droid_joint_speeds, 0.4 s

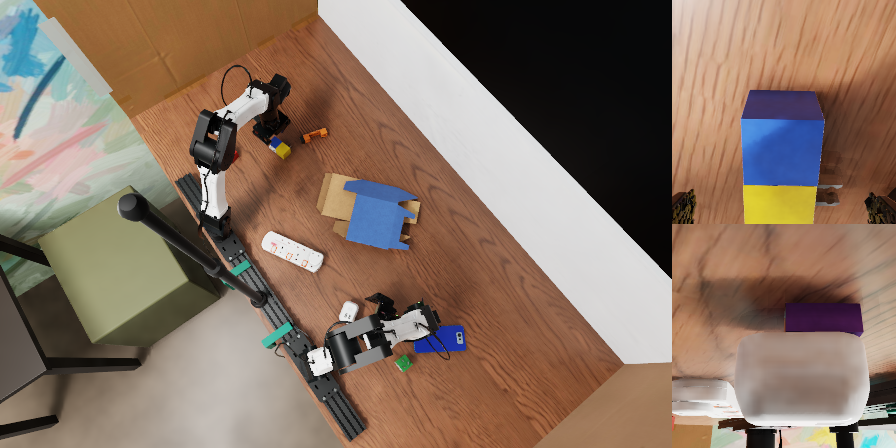R joints -16 107 61 -77 -29 34, 208 -225 71, -33 58 -74, -86 -51 -1, 89. L joints 27 112 83 -61 1 -76, 321 418 77, 0 0 -100, 97 23 0, 61. Camera 56 -272 1349, 19 24 -95, 81 -59 1

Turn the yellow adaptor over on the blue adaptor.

[0.00, 0.01, 0.00, 0.00, 0.00, 0.00, 0.06, 0.00, 0.00, 0.00, 0.00, 0.00, 0.00, 0.35]
